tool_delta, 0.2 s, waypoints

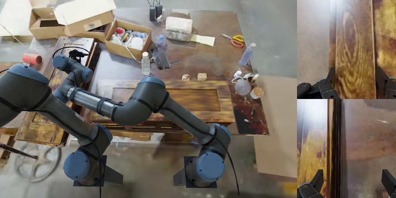R -436 986 722, 6 88 47, 99 1 -15, 87. L -749 1048 600, 4 92 39, 100 0 -9, 62. Camera 1174, -1 89 46, 100 2 0

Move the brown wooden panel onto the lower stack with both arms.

R500501497500500500501 L499495500500500499460
